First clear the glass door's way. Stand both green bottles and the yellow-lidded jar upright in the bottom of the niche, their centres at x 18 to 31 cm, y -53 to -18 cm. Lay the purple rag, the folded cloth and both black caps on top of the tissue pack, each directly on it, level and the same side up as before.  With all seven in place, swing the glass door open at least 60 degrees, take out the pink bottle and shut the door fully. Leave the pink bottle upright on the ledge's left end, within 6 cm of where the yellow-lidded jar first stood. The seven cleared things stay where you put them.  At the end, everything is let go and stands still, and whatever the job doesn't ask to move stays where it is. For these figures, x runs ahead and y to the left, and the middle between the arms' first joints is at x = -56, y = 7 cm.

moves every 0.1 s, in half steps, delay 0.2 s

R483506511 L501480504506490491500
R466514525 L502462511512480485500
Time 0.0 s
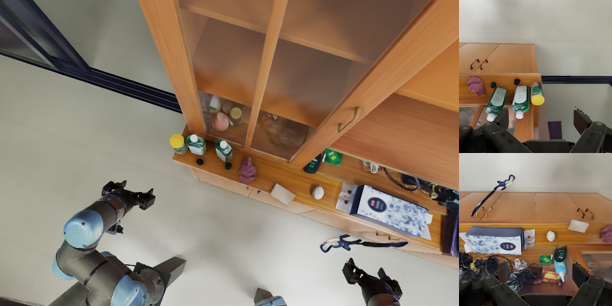C576 R602741225516587547405500532088 L426746284513589545405498530087

R428528551 L505428518522464468492
R406536568 L507408522526458460492
R382544582504500499500 L507390524530452448487
R381546585506500498500 L507392524528454445494
R375548587511500498495 L507390524527456440490
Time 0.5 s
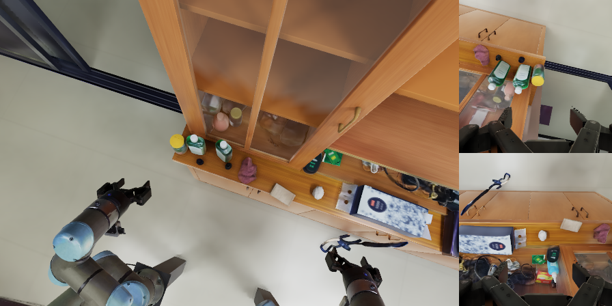C576 R589746235516587547405500532088 L427734287518579559402515510080

R375546587512500497495 L507390524526460439495
R374546585515500494492 L507392524527464436490
R374546585515500494500 L507390524526466434494
R374546585515500494494 L507392524524472433489
R373546584518500495500 L507390524523474431494
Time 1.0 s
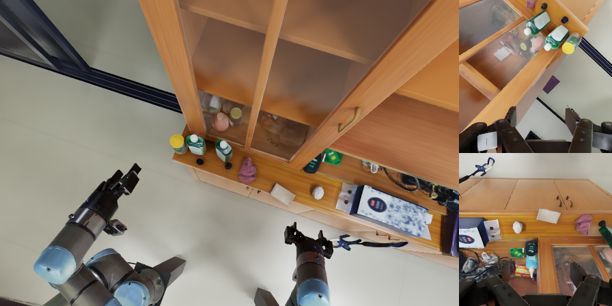C576 R559757256520581556405501532079 L428707293527550583424563487064

R373546584520500494493 L504390524524480428489
R374546585520500494500 L507394524521482428494
R374546585520500494492 L507396524519488429490
R374542588520500494500 L508398523518492430495
R375544587520500494492 L505418518516496446493
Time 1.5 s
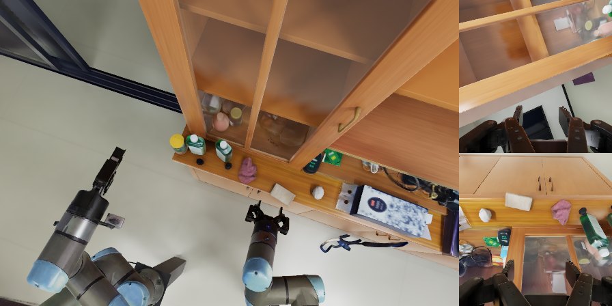C576 R530767275523570567405500532072 L430682299531517593471595492052

R375542587519500492500 L502438513512498458500
R375546587517500493493 L502470506507500481500
R376546589518500495500 L499486503502500492500
R380550594518500495494
R384552596518500495500
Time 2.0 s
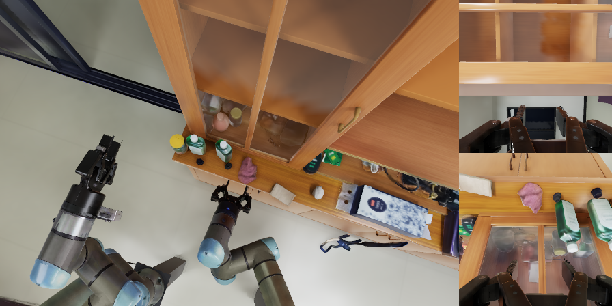C576 R502778295526559577405500532061 L431670301532500595500600500045

R421556602512500497500
R460560605508500497500
R502552588
R513542569
R515520536
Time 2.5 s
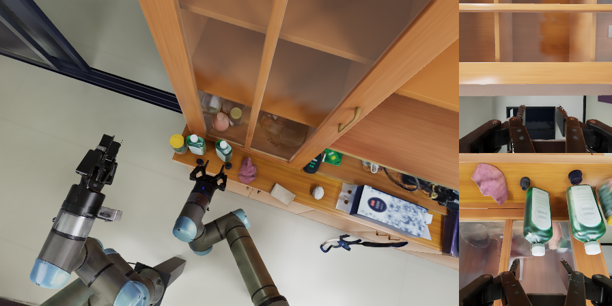C576 R487789315528551582405500532058 L431670301532501595499600500045

R506510515
hold
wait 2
R510514522
R519526543
R528538566
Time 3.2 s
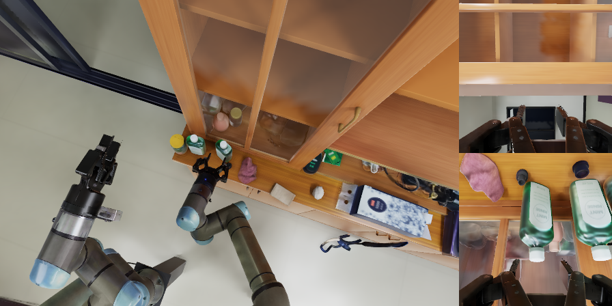C576 R489793321528550582405500532058 L431670301532500595500600500045

R527540569
R523534559
R518526544
R509516528
R507512522
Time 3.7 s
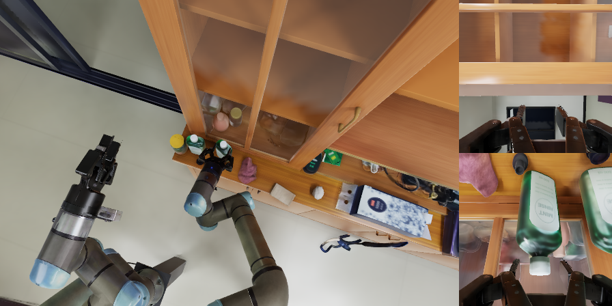C576 R494800334528550582405500532058 L431670301532500595500600500045

R502506511500500500460
R502500503500500500460
R499498498500500500460
R499498498500500500461
R499498498500500500470
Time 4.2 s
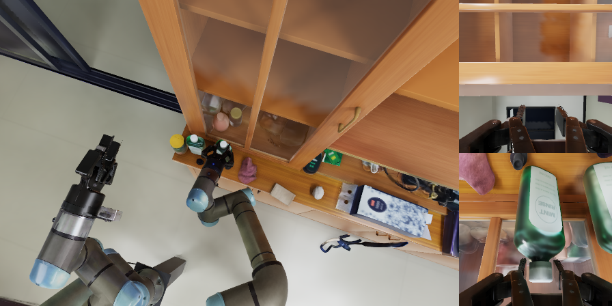C576 R495802337528550582405500532035 L431670301532500595500600500045

R500498500500500500470
R500498500500500500470
R500478500
R498460501
R508424494
R521404488503498501490
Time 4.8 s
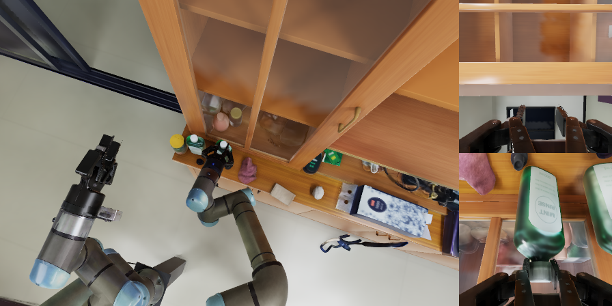C576 R495800337528551581405501532030 L431670301532500595500600500045

R562406463503494501490
R594426446503492501490
R620444431501490502490
R623450431501490502490
R628462432500490500490
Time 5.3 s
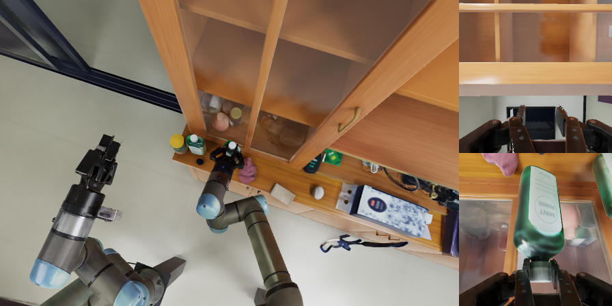C576 R509783328525550583404500528030 L431670301532500595500600500045

R630464436502490499490
R633468439502490499490
R635468442502490499490
R637472449503490501490
R640474453503488501490
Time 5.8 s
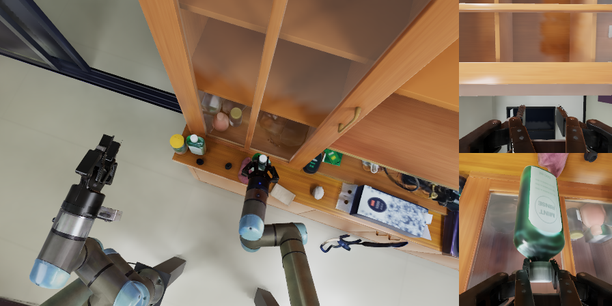C576 R538777313518551584402500520030 L431670301532500595500600500045

R643478461501488502490
R643478466500488500490
R646486476500490500490
R648490480502490499490
R648500494502488499490
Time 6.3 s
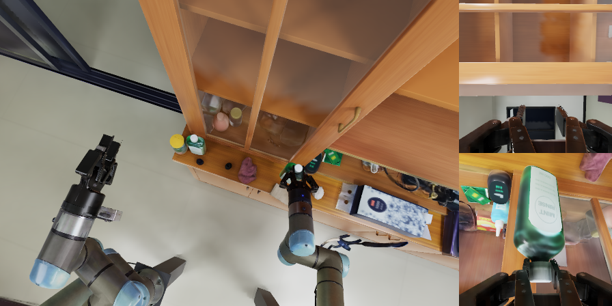C576 R567773305510551586401500512030 L431670301532500595500600500045

R650504500502488499490
R647514521500488500490
R646522529500488500490
R640534546500486500490
R634540552502486499490
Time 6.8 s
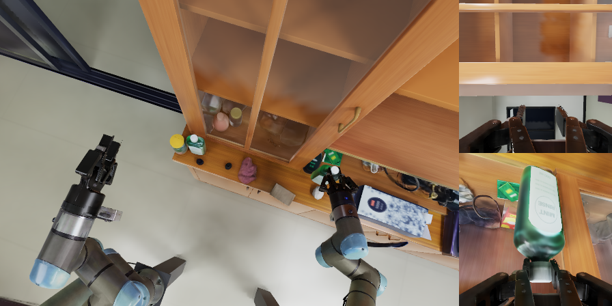C576 R603774306502550586400500503030 L431670301532500595500600500045

R626548565502488499490
R624554568500488500490
R611558567500488500490
R601556564500488500490
R567552546500492500490
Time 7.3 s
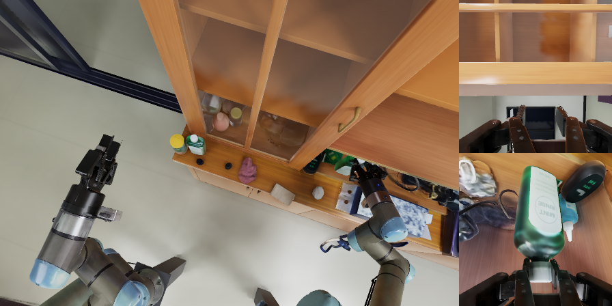C576 R628784318494550586400500493030 L431670301532500595500600500045

R547546531
R518538512
R509528506
R500514500
R500508500
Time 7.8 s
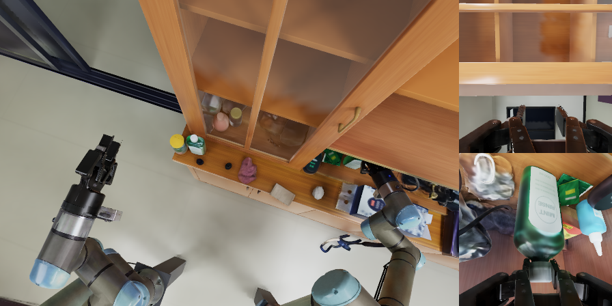C576 R641795326490550586401500489030 L431670301532500595500600500045

hold
hold
hold
R501500502502498499518
R501500502502498499518
R507486478500500500518
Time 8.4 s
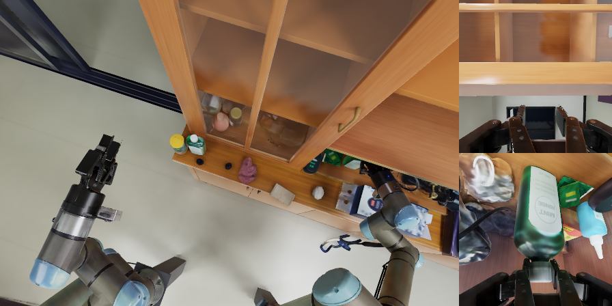C576 R640796326490550586401500489030 L431670301532500595500600500045

R510474454500502500511
R486460430
R458454424
R401462439
R365474458
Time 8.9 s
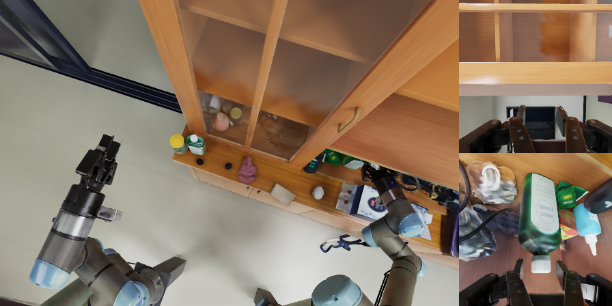C576 R638791316490550586401500489049 L431670301532500595500600500045

R334488480500502500500
R333490482
R331494489
R330494492500502500500
R331494496
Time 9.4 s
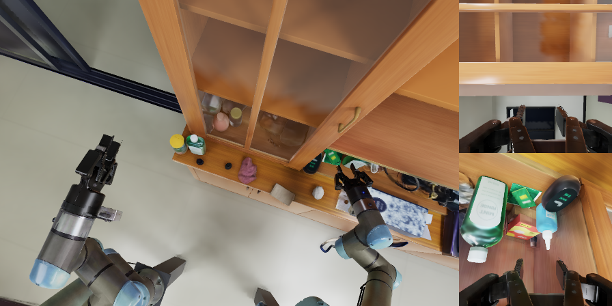C576 R609787310491550586400500490049 L431670301532500595500600500045

R332496495500504500500
R332496498
R332496498
R331496501500502500500
R331498501
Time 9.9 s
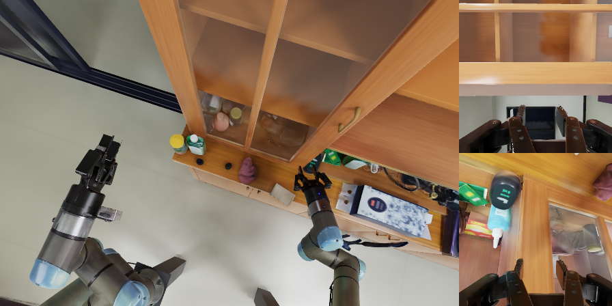C576 R571786309493550586400500492049 L431670301532500595500600500045

R331498503500504500505
R332500505500504500505
R333498507500504500505
R333500507
R331500508
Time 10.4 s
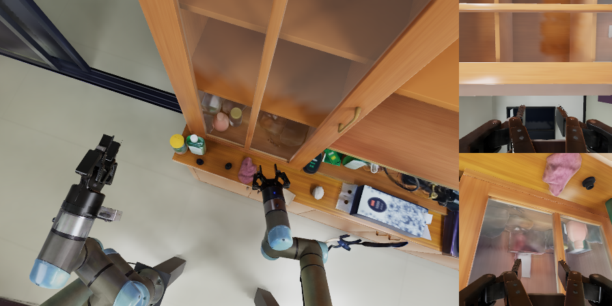C576 R530786310496550587400500495054 L431670301532500595500600500045

R333502510500502500500
R332502512
R333504514500504500500
R331506518
R330506521
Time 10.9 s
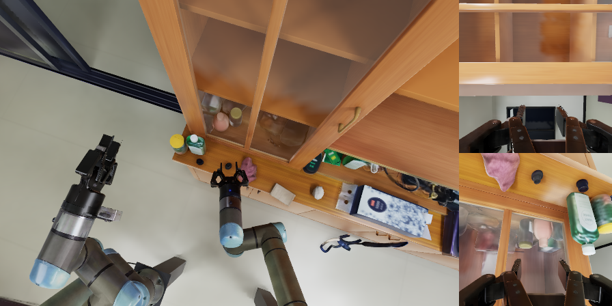C576 R496785312497550587400500496054 L431670301532500595500600500045

R358516536
R387526550499502498500
R443538563
R475540563
R501528540
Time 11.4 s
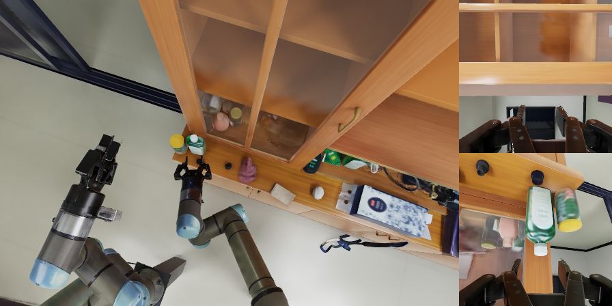C576 R462789322499550587400500498054 L431670301532500595500600500045

R501512519
hold
hold
R507502503500488500500
R512502507500474500500
R521502510500460500500
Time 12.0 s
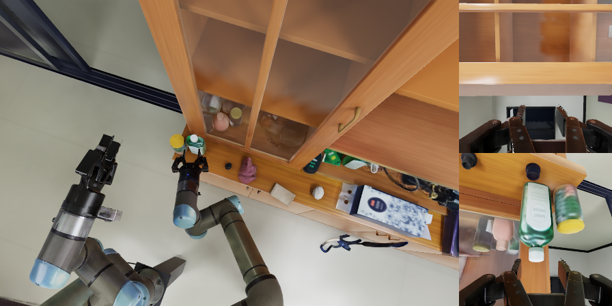C576 R462793327498550587400501497054 L431670301532500595500600500045

R521498510500454500500
R526500514500454500500
R525502515500454500500
R510510525501468502500
R495516532500480500500
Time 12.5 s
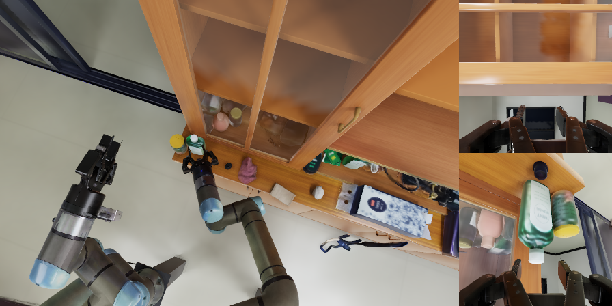C576 R467794329472550582405500467054 L431670301532500595500600500045

R476530547500494500500
R473538557
R472536551
R478528539
R487520523
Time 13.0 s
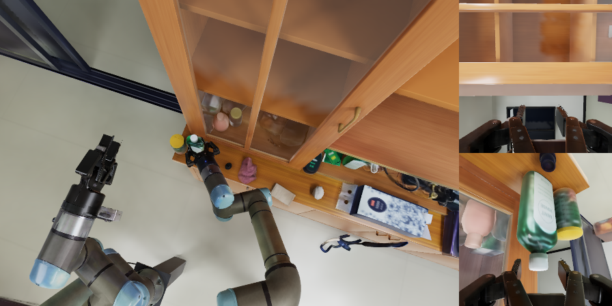C576 R464799339462550578410500456054 L431670301532500595500600500045

R491516518
R496508508500500500460
R498502501500500500460
R501500497500500500460
R501500497500500500464
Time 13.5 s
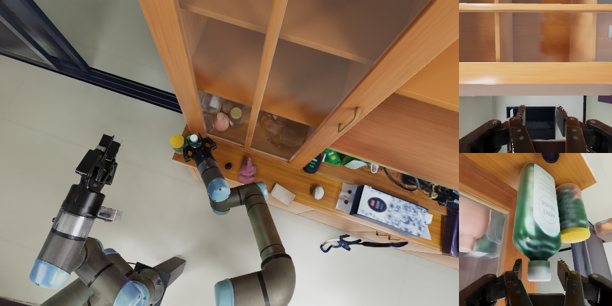C576 R462802343462550578410500456044 L431670301532500595500600500045

R499500498500500500470
R500500500500500500470
R498480501500500500470
R496460501
R508426494500504500490
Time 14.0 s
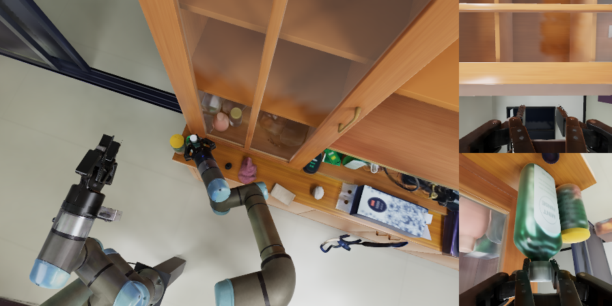C576 R462802343462550578410500456030 L431670301532500595500600500045

R522404490501508502490
R567410467501518502490
R600432452500526500490
R628454435502534499490
R632460437502536499490
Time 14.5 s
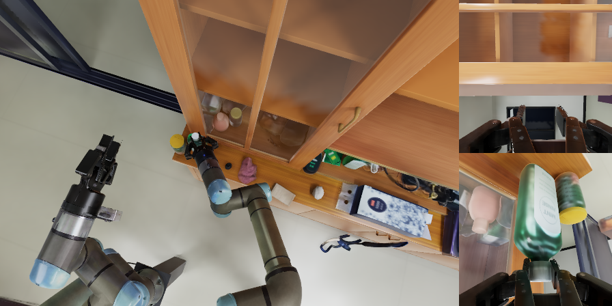C576 R471787338470551580406500465030 L431670301532500595500600500045

R636470437503538501490
R637470439503538501490
R638472440503538501490
R640474443500538500490
R641474448500538500490
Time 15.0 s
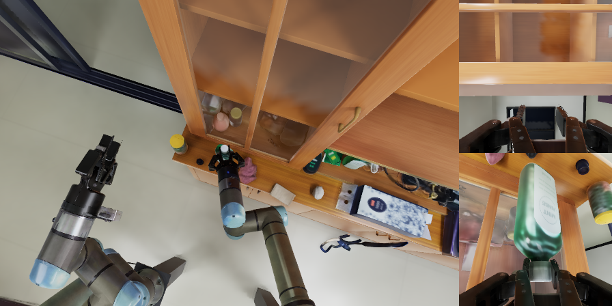C576 R501781324494550586400500493030 L431670301532500595500600500045

R642476450500538500490
R646478455503538501490
R648480458503538501490
R647480463502538499490
R646480466500538500490
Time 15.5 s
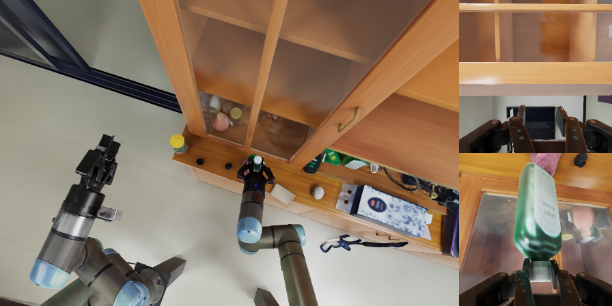C576 R530777314517551585402500520030 L431670301532500595500600500045

R650484471500538500490
R651486473503536501490
R652490479502536499490
R651494484502536499490
R651498494500538500490
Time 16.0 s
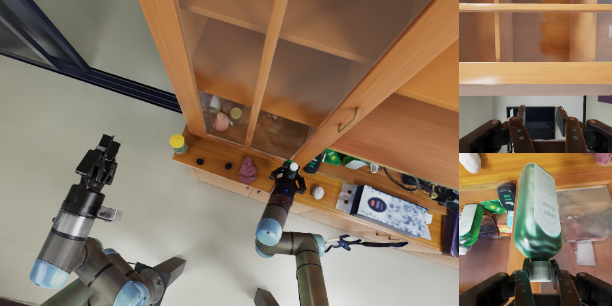C576 R567774306543550575413500549030 L431670301532500595500600500045

R653504498500538500490
R650510504500538500490
R651514509500536500490
R648518516502536499490
R649522517502534499490
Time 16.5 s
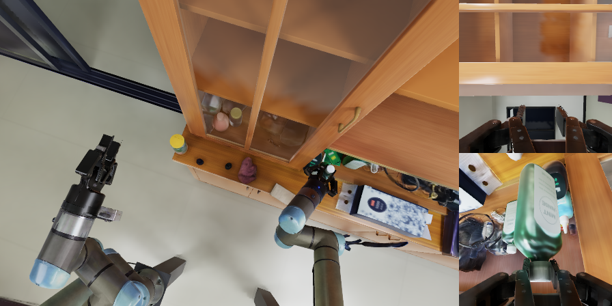C576 R601775306563550559431501572030 L431670301532500595500600500045

R649532520502534499490
R648536523500534500490
R623552521500530500490
R598566516500524500490
R552570508500512500490
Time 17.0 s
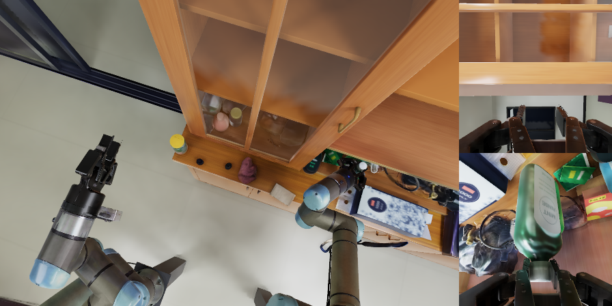C576 R633782310576550541452501588030 L431670301532500595500600500045

R525562505500506500490
R501544502
R500534500
R500514500
R500506500
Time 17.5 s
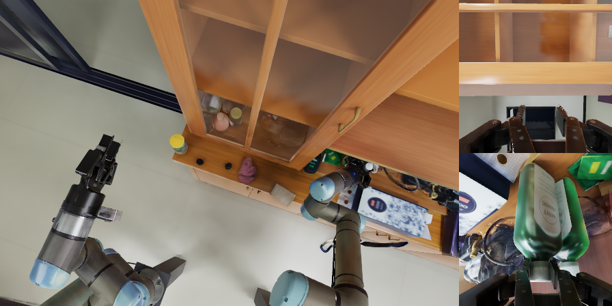C576 R639795311578550536457501590030 L431670301532500595500600500045

hold
hold
R500500500502500499518
R500500500502500499518
R483488492500500500518
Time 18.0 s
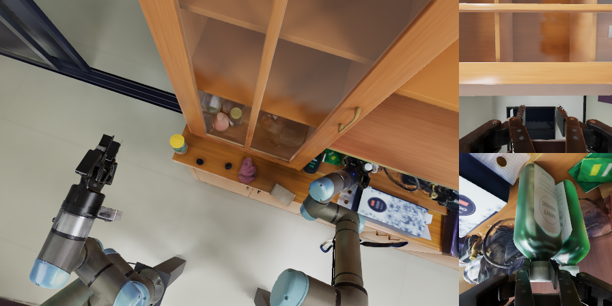C576 R639796311578550537457501590030 L431670301532500595500600500045

R465480485498500501510
R427454467
R400438456502496499500
R367440457501490502500
R354454466501484502500
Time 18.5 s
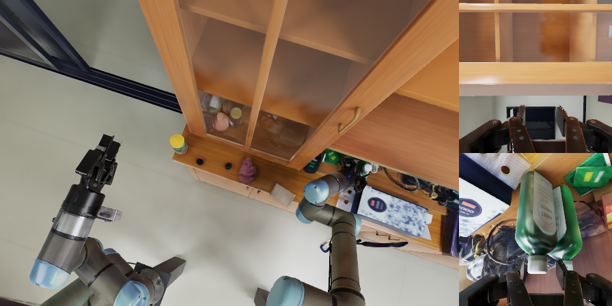C576 R629789306578550537457501590048 L431670301532500595500600500045

R343474483499478503505
R342486491499474503505
R340500500498470504508
R338504503498468504500
R338508506497466502506
